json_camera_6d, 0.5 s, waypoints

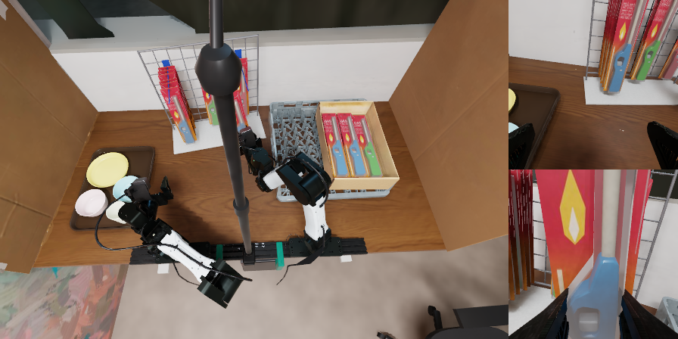R -49 -157 960, -36 -87 33, 93 -38 2, 36. L -365 43 872, -10 -79 60, 99 -16 -6, 91. Camera 976, -1 -49 -87
{"right": {"position": [-0.049, -0.157, 0.960], "rotation": [-0.106, -0.316, -0.943, 0.926, -0.378, 0.022], "gripper": 0.036}, "left": {"position": [-0.365, 0.043, 0.872], "rotation": [-0.143, -0.589, -0.795, 0.985, -0.163, -0.057], "gripper": 0.091}}

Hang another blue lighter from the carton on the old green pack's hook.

{"right": {"position": [-0.131, -0.134, 0.981], "rotation": [0.015, -0.379, -0.925, 0.980, -0.177, 0.089], "gripper": 0.000}, "left": {"position": [-0.365, 0.043, 0.873], "rotation": [-0.143, -0.590, -0.795, 0.985, -0.161, -0.058], "gripper": 0.091}}
